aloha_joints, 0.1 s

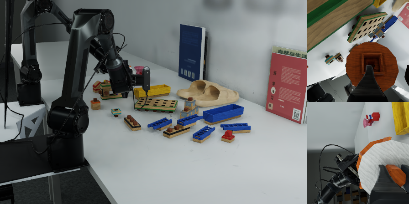R joints 36 111 -43 -29 -58 103, 319 54 125, 44 88 -17, -8 -15 -98, 24. L joints 11 94 -44 -81 64 -3, 327 160 139, 35 -84 -42, 74 -3 67, 49. Camera -200 -1169 451, 44 84 -30, 89 -46 1
[0.185, 1.634, -0.775, -1.413, 1.114, -0.050, 0.49, 0.623, 1.938, -0.757, -0.513, -1.010, 1.804, 0.24]

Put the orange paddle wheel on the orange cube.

[0.293, 1.567, -0.846, -1.296, 1.159, -0.166, 0.50, 0.633, 1.899, -0.735, -0.496, -0.965, 1.761, 0.00]
